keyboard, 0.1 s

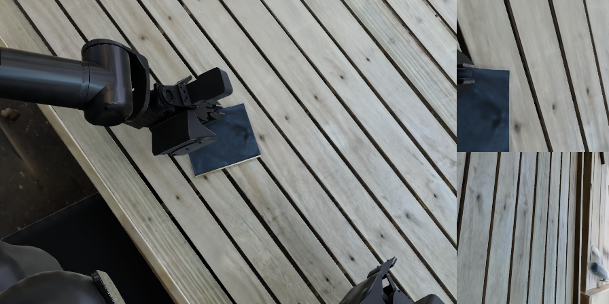R 333 1057 -47, 57 58 58, 70 3 -72, 105. L -28 1160 278, 52 84 16, 30 0 -95, 9. Camera 1185, 0 99 17, 100 0 0

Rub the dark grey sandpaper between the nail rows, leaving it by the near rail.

L> a9 w11 x9
